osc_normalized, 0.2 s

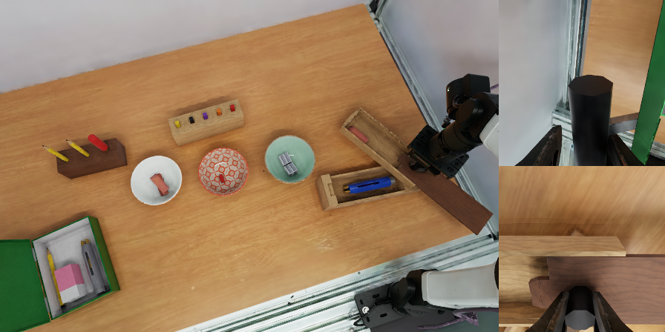R 257 -431 77, 0 1 -100, -87 -48 0, 18. L 234 486 183, -8 36 -93, 10 -93 -36, 31. Camera 153 -3 759, 29 -9 -95, -29 -96 0

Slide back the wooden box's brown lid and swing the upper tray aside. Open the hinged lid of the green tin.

[-0.004, -0.003, 0.001, -0.001, -0.002, -0.055, 0.92, -0.006, 0.029, -0.018, -0.008, -0.004, -0.007, 0.36]
